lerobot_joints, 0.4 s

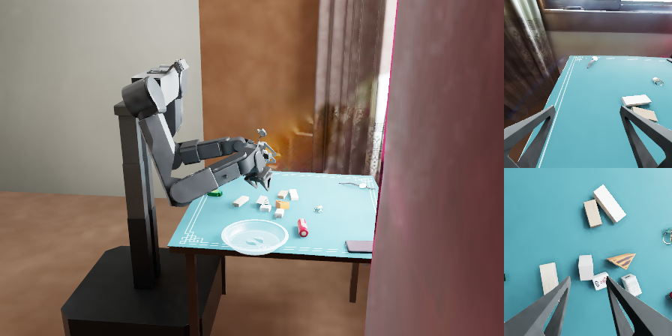R joints -23 14 29 -94 -31 29 84, 419 -57 86, 24 35 -91, 87 -50 4, 54. L joints -3 -4 1 106 5 1 -33, 451 223 118, 94 0 -34, 1 -100 3, 99. Camera 548 -1832 816, -9 94 -34, 100 10 0
{"right_j1.pos": -23.4, "right_j2.pos": 14.0, "right_j3.pos": 29.2, "right_j4.pos": -93.7, "right_j5.pos": -31.1, "right_j6.pos": 29.0, "right_j7.pos": 83.6, "right_grip.pos": 54, "left_j1.pos": -3.2, "left_j2.pos": -3.8, "left_j3.pos": 1.2, "left_j4.pos": 105.6, "left_j5.pos": 5.3, "left_j6.pos": 1.0, "left_j7.pos": -32.6, "left_grip.pos": 99}

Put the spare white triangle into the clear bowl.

{"right_j1.pos": -28.9, "right_j2.pos": 15.9, "right_j3.pos": 37.7, "right_j4.pos": -88.9, "right_j5.pos": -35.9, "right_j6.pos": 27.1, "right_j7.pos": 83.5, "right_grip.pos": 54, "left_j1.pos": -3.2, "left_j2.pos": -3.8, "left_j3.pos": 1.2, "left_j4.pos": 105.6, "left_j5.pos": 5.3, "left_j6.pos": 1.0, "left_j7.pos": -32.6, "left_grip.pos": 99}
